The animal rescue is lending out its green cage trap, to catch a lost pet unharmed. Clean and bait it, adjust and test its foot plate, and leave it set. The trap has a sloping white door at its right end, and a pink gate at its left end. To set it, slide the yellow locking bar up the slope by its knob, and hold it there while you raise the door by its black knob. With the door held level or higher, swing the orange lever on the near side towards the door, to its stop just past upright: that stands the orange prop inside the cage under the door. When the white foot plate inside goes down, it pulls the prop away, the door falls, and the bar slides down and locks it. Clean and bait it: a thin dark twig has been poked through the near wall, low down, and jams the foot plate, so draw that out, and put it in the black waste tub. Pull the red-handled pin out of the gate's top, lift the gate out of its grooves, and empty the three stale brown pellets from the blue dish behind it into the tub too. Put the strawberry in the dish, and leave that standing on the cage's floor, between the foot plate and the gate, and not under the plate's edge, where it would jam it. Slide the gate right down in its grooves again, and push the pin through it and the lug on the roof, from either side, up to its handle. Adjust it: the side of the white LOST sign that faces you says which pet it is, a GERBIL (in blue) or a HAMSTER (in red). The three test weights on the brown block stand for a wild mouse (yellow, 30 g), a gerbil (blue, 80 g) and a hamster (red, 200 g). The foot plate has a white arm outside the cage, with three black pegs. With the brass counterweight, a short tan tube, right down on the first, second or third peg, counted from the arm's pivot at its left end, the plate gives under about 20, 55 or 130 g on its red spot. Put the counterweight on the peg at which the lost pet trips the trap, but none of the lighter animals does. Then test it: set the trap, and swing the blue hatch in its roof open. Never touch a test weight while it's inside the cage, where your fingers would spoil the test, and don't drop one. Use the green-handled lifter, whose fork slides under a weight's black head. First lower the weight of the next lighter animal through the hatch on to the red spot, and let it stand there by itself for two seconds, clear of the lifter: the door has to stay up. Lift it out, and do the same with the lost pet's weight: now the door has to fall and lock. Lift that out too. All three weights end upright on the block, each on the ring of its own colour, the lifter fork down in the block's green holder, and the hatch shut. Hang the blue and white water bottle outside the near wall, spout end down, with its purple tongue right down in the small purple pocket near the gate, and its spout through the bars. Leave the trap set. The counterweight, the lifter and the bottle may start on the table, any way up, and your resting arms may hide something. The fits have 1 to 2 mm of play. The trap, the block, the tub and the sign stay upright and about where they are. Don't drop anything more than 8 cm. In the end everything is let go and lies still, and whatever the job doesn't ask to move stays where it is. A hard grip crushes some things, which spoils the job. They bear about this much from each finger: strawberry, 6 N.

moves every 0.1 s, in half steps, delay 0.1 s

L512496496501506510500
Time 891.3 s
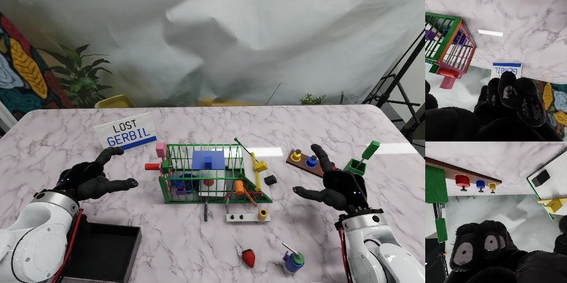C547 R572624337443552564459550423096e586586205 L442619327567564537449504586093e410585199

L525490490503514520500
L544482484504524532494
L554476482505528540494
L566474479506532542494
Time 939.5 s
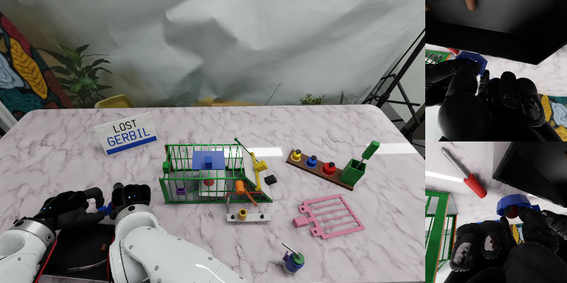C547 R440638321433573510493507401037e537584243 L430636314568570523455514588009e390570202

R513448480499498496500 L541500595500538502494
R527458478499494494500 L555498622500548502494
R565476471500488486500 L564496626504546499494
R605492471501486476500 L563502622504538499494
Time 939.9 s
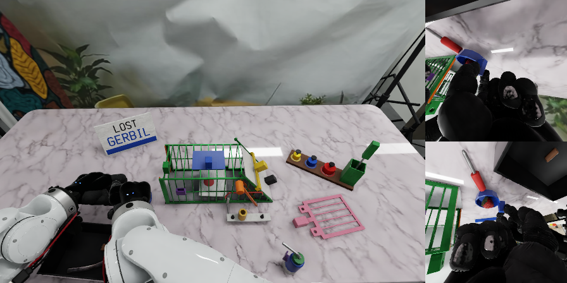C547 R444630317435576507495505400037e546584245 L440639329571571500483516597009e395575219

R627492472504488469500 L568506580502522498494
R628480474508488471500e616482504 L571500547502508498494
R624468475510486470500e612476495 L571504516
R626468475510490470500 L570508507
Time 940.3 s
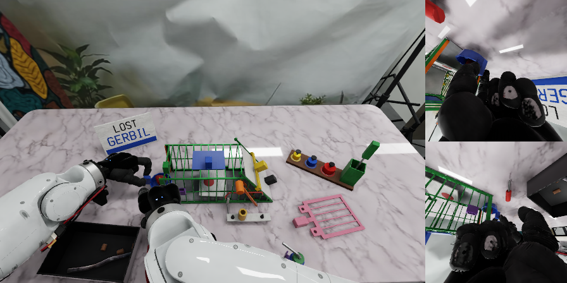C547 R467627311451587504506508400037e568581247 L453641342570570491498515599009e405578236

R624464479512490472500 L561504504
R625464481512490472500 L559500504
R628468488512492470500 L551498503
R628472492512492468500e589448472 L549496503
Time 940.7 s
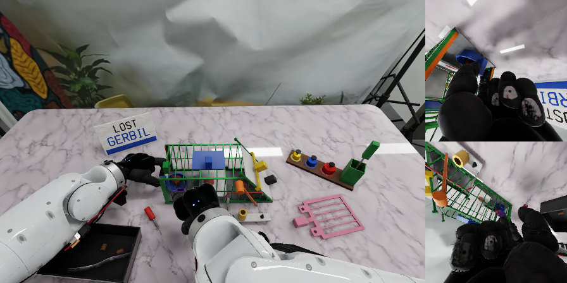C547 R492620306469595508515513402037e589572246 L465642343570570491498515599009e410581237

R631484496510494468500e584448462 L531496502
R633494500506498471500 L512498502
R632510506504498471500
R631520512502500471500
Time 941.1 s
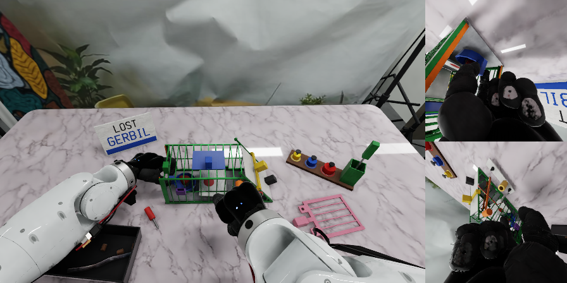C547 R516617306489599513522515404037e604562240 L470641343571570491498515599009e412582238

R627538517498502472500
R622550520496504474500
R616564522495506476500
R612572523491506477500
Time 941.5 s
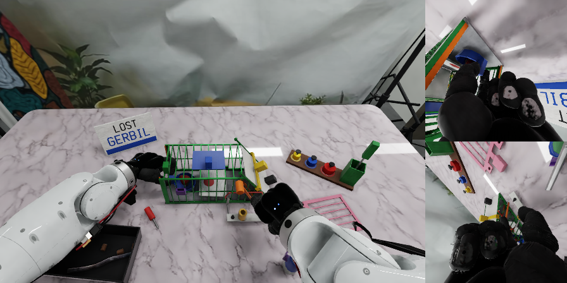C547 R540625309507599512524510403037e612554234 L470641343571570491498515599009e412582238

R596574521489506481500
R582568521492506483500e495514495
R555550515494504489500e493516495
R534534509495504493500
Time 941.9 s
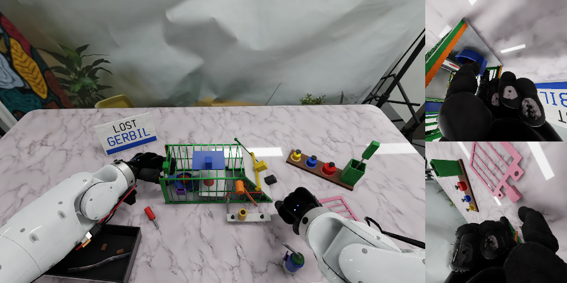C547 R558638313519598506522501402037e613554233 L470642343571570491498515599009e412582238

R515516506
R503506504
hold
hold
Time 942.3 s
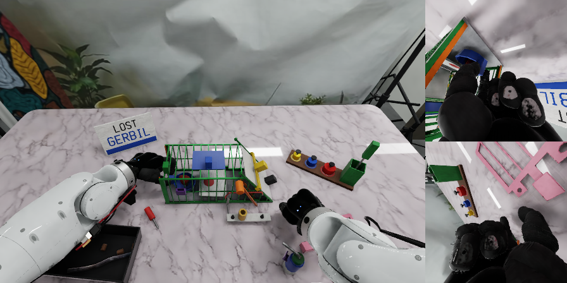C547 R561641314522598504520499402037e612555233 L470642343571570491498515599009e412582238

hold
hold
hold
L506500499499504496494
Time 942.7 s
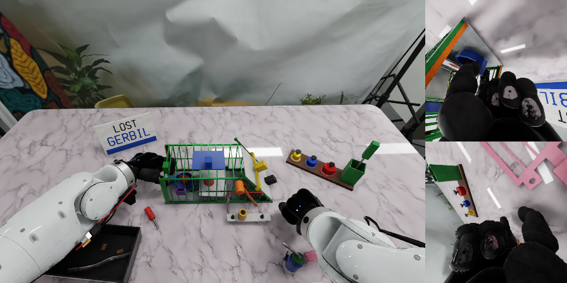C547 R561641314522598504520499402037e612555233 L470642343571570491498515599009e413582238

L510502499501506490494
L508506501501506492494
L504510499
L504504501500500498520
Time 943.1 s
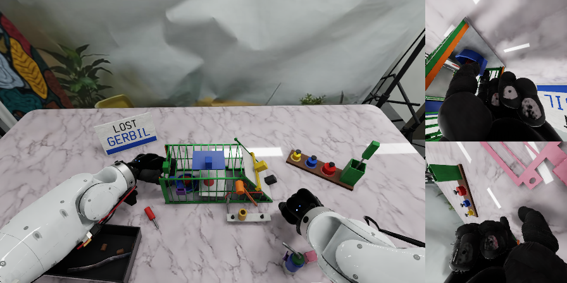C547 R561641314522598504520499402037e612555233 L471643343573567489502515599009e414582239

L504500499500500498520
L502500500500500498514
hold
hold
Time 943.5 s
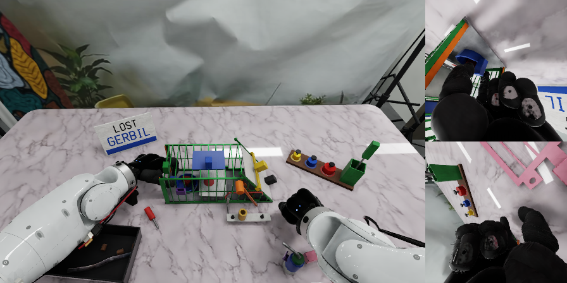C547 R561641314522598504520499402037e612555233 L472643343574567489502515599023e414582240

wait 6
R508500473 L474498500501498504500
R515502447500498502500 L447494497499498506500
R523506416498496500500 L427490496499496508500
R529506401498494498500 L425488496501496508500
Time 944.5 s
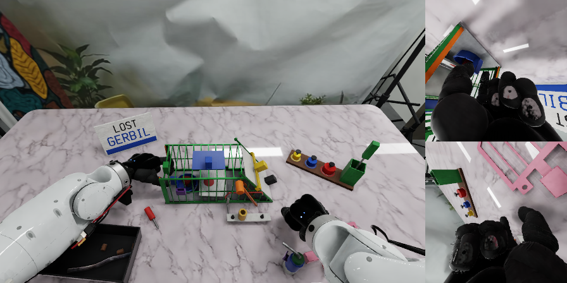C547 R562641308521598505521500402037e614553230 L466642343572568489501515599023e411581239

R524506412 L436482493501498506500
R521506432 L446476489
R509502464 L471482492
R504502485 L487496496
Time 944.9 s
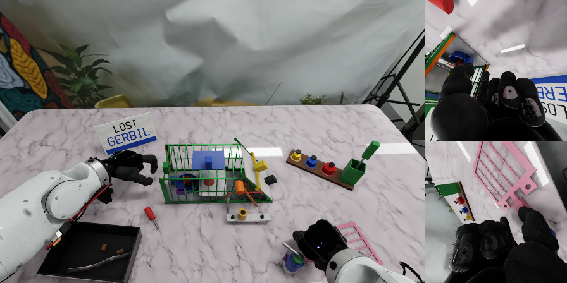C547 R566641294521598504523499403037e619547223 L455638342571570490499515599023e405578235

L499502496
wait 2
R499500496503506510500 L501482480510504501500
R497502494504514518500 L503462461520510499500
R497504492506524527500 L501444437532516500500
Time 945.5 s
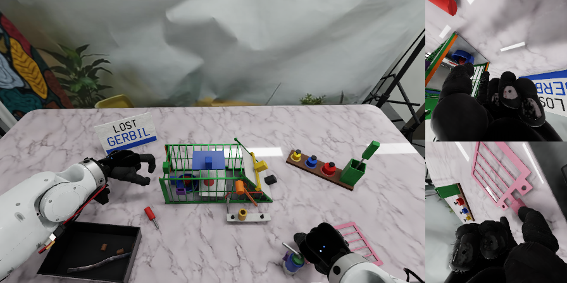C547 R566641293517598505520502402037e619547222 L455635340571570493501510600023e402577232

R493504493509530535500 L503434423543520502500
R499506490509530539500 L508432414547522504506
R500508486510530541500 L510436414545522506506
R506506485510530541505 L515442419546520508507
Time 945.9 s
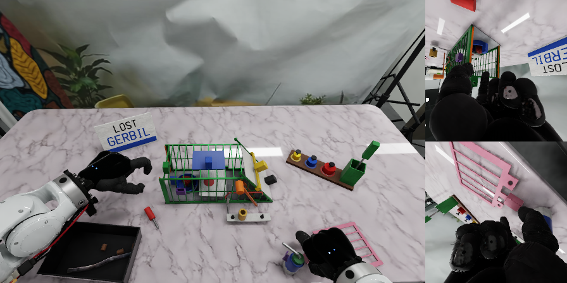C547 R564642292491599511498511401037e620547219 L457620327570571506514478596026e392572219

R506506483510528541505 L520444425548518510505
R510504483510526543505 L527448430548516510505
R511504480508524545500 L529452433548516512500
R513502478508522545500 L534456437548514514505
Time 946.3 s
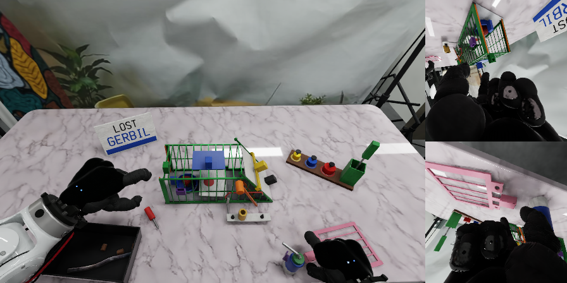C547 R564641290463590523475514404041e620548214 L461608314567571523528447580032e386566211

R511500476510520545500e499504466 L536456440548512514500
R505494475509518547505e498506468 L541458444548512514506
R498492472507518550505 L545462447549512515505
R480484474506518544506 L549462449547510518506
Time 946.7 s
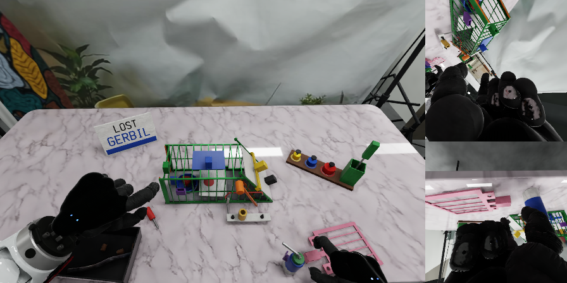C547 R564639287439570536458509410045e620548208 L469598303562566543541426553038e383563207

R467482478503518540500 L554460450547510518500
R462480485500514532500 L554462454543510516506
R468486490499512522500 L555462458539508517505
R481490497499506510500 L542468468528506512500
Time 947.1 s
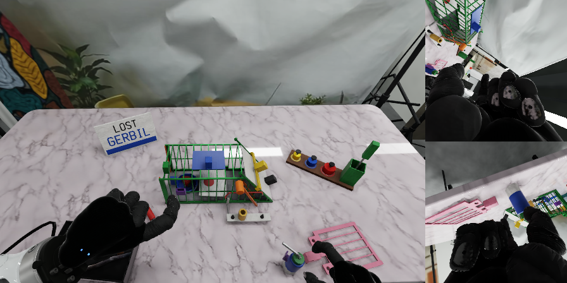C547 R559636283428553545446499416049e619550205 L479591294557557559555420524045e383562206

R490496499 L531474476519506507500
L514490488509502505500
L505494495
hold
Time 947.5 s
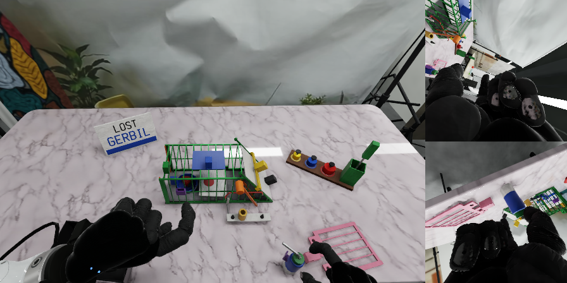C547 R558635282427551546445498416049e619551205 L484587290556553564560421514046e383562206

hold
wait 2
R487508506
R471516512496498501500
R466520517
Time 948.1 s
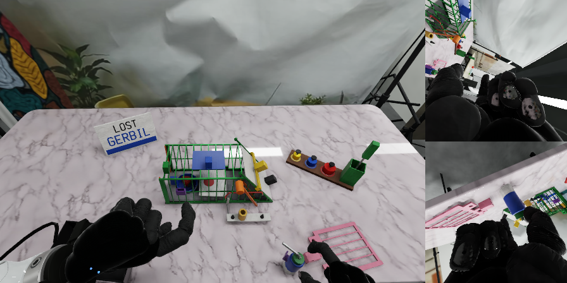C547 R556636283427551546445497416049e618553205 L484587290556553564560421514046e383562206

R469520521
R482514513502500500464
R491504505502500500464
R500502500500500498485
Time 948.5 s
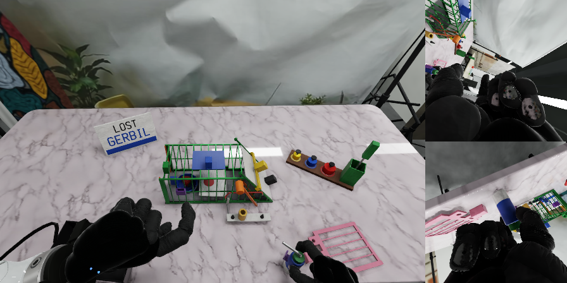C547 R551639286427551545446496416030e615558205 L484587290556553564560421514046e383562206

R500502498500500498487
R500502498500500500487
R500502498500500500487
hold
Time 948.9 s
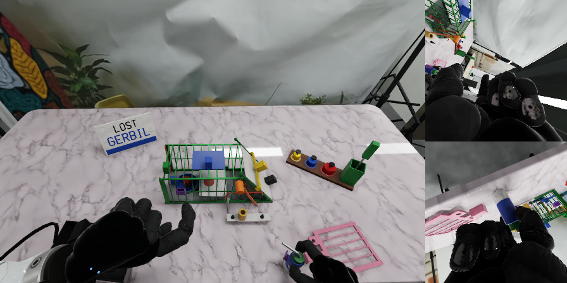C547 R551639286427552545445497416030e615558205 L484587290556553564560421514046e384563206

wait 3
R500476498 L507512505507496493500
R500450498 L514524512512490484500
R494438503499500504490 L518530516510488483500
R489440508499502506490 L518524516510488484500
R458472518495508519490 L510512511505494491500
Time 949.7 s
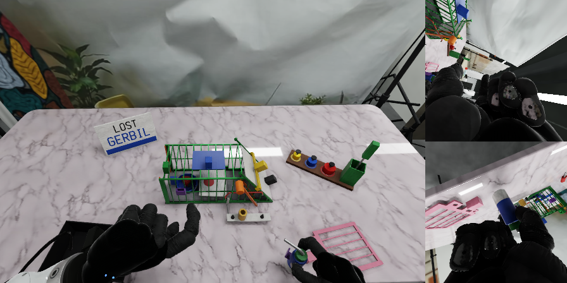C547 R550632286427551545445495417030e617555206 L487590291556543571552415510046e389570204

R429500528489512534490 L505506505
R408514535484516545490
R403514540484518547490
R404510539485518549490
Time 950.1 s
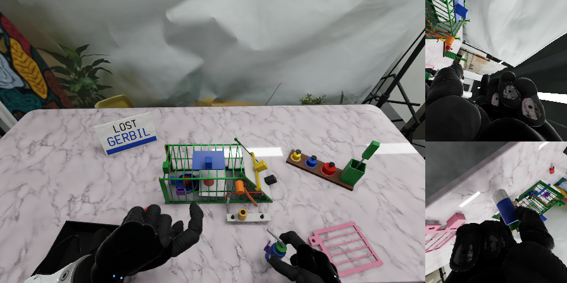C547 R536633290421539547442473423030e612563206 L488591292556541573550414510046e392573204

R410504539485516549490
R422498535482514547490
R428492532483514549490e446548491
R439480529483512549490e458536488
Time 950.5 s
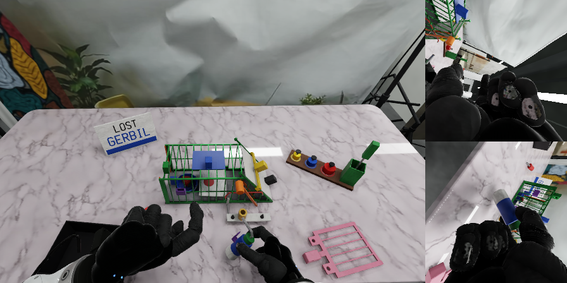C547 R519635295416518551449444435030e601575206 L488592292556541572550414510046e392573204

R450474521481510549490
R466462517481508549490
R476452513481506549490
R491436509481502549490
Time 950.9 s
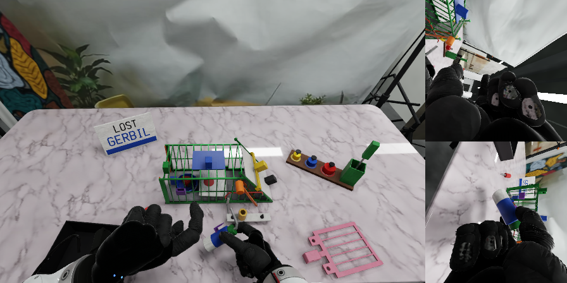C547 R509630298417496555470420449030e596579204 L488592292556541572550414510046e392573204

R503428504482500547490
R516422502482498545490
R518420500482496547490
R518422501482496547490
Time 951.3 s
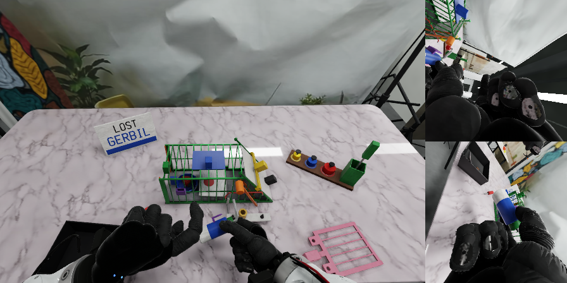C547 R508617298421476556502407463030e600576202 L488592292556541572550414510046e392573204

R514428502480498545490e512486482
R499444508480500543490e494504485
R487454512478502545490
R474472516479502541490
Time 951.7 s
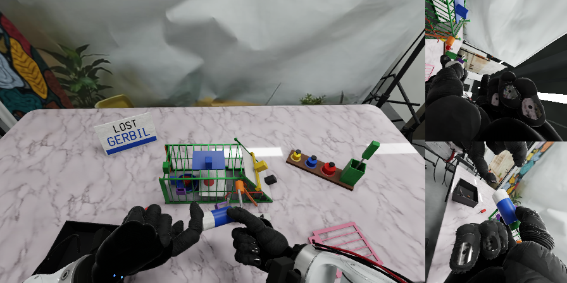C547 R508604298431460560534409478030e602574200 L488592292556541572550414510046e392573204

R469482521483504537490
R472488518487502526490
R479492511490502517490
R493494509495502509490
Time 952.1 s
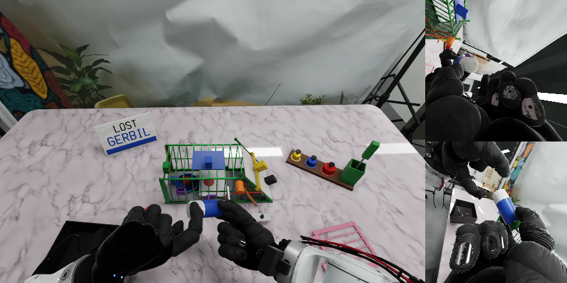C547 R502601300441453566553416488030e596579200 L488592292556541572550414510046e392573204

R499498504
R503498504
R500496502
R500496502
